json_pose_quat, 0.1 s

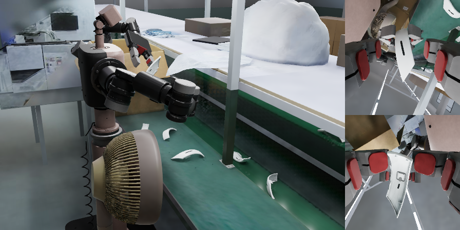R 203 -18 387, -15 99 6, -86 -16 49, 8. L 235 38 453, -8 -88 -47, 87 17 -46, 96. Camera -322 -1718 867, 35 87 -34, 93 -37 0
{"right": {"position": [0.203, -0.018, 0.387], "rotation": [0.319, -0.388, 0.564, 0.656], "gripper": 0.008}, "left": {"position": [0.235, 0.038, 0.453], "rotation": [0.231, 0.455, 0.728, -0.457], "gripper": 0.096}}

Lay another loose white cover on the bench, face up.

{"right": {"rotation": [0.318, -0.389, 0.563, 0.656], "gripper": 0.000}, "left": {"position": [0.231, 0.027, 0.450], "rotation": [0.218, 0.409, 0.766, -0.446], "gripper": 0.086}}
